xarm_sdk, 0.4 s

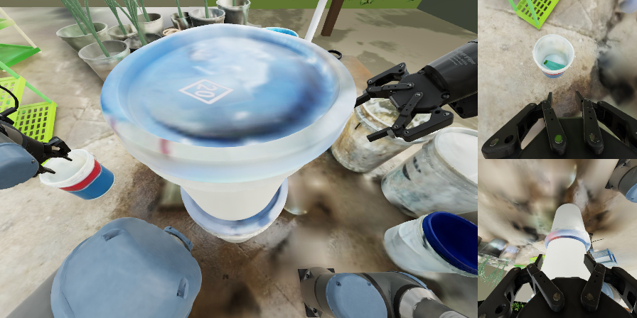R 331 -261 534, 5 66 -75, -99 -4 -11, 87. L 368 593 325, 26 26 -93, 83 -55 8, 51. Camera 76 -1 767, 57 -1 -82, -1 -100 0
right.set_servo_cartesian([331.3, -260.6, 534.0, -172.0, 40.7, -82.5])
right.set_gripper_position(847)
left.set_servo_cartesian([367.6, 592.8, 325.3, 175.0, -21.4, 58.5])
left.set_gripper_position(492)

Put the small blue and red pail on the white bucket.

right.set_servo_cartesian([331.3, -260.6, 534.1, -171.9, 40.7, -82.4])
right.set_gripper_position(850)
left.set_servo_cartesian([375.7, 709.6, 255.8, 181.3, -39.4, 58.5])
left.set_gripper_position(488)
